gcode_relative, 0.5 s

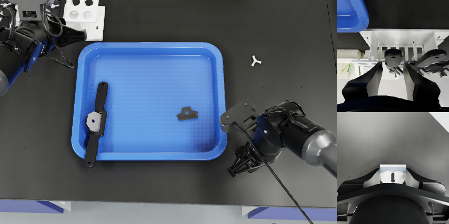R 210 -185 12, 0 -1 -100, -58 81 -1, 44. L 470 256 111, 73 -2 -68, 1 100 -1, 38. Camera -3 0 846, 35 0 -94, 1 -100 0

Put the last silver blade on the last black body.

T1 G91 G1 X1.4 Y22.2 Z49.7 A3.0 B-0.6 C5.6 S40.0
T2 G91 G1 X-16.3 Y0.2 Z24.1 A0.0 B0.0 C0.0 S38.6
